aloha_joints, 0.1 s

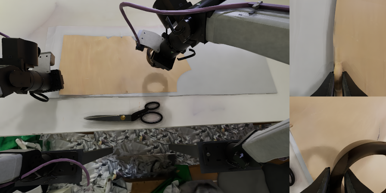R joints 33 104 75 -44 -12 -32, 316 -62 106, 13 34 -93, 92 -40 -2, 16. L joints -3 84 35 -21 -4 -10, 284 304 36, 35 4 -93, 12 -99 0, 8. Camera 54 -1 555, 29 -4 -96, -6 -100 2
[-0.060, 1.463, 0.615, -0.360, -0.064, -0.167, 0.09, 0.577, 1.818, 1.316, -0.765, -0.211, -0.550, 0.18]

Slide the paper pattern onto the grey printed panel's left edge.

[-0.066, 1.480, 0.614, -0.359, -0.067, -0.167, 0.00, 0.607, 1.885, 1.339, -0.731, -0.192, -0.540, 0.00]
